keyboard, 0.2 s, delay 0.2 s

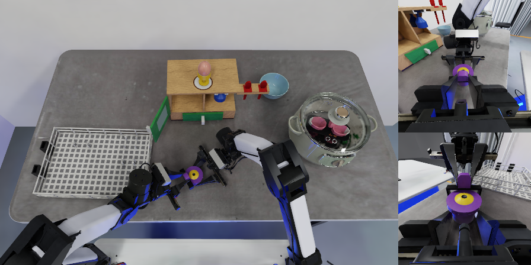R -9 896 283, -81 34 -48, -51 0 86, 50. L -42 837 263, 76 45 47, 52 1 -85, 24. Camera 915, 1 89 46, 100 -1 0

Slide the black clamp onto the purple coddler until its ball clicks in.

R> x42 L> d4 w3 x24
